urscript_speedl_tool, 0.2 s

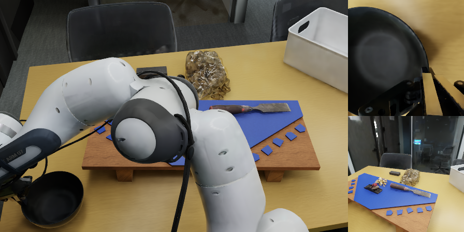R -421 855 521, 18 98 2, -97 19 -17, 3. Camera 920, 0 71 71, 100 0 0

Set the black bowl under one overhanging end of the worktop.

speedl(in_tool([-0.005, 0.001, -0.022, 0.00, -0.01, 0.00]), a=5)
rq_move(255)
